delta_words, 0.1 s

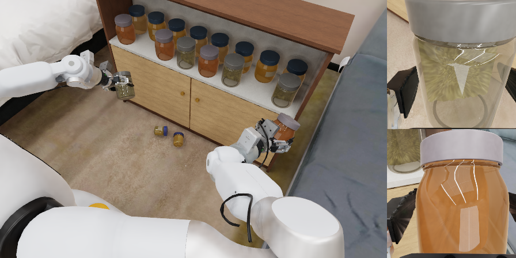R 324 689 527, 75 27 61, 63 -2 -77, 87. L -283 838 867, 42 77 48, 89 -45 -6, 80. Camera 1171, 2 80 61, 100 -3 0

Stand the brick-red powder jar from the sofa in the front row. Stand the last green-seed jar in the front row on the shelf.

R left 15 up 3 away 19 tipaway 4 ccw 3 tipright 4 close 21 L right 2 up 28 away 9 tipaway 7 cw 2 close 14
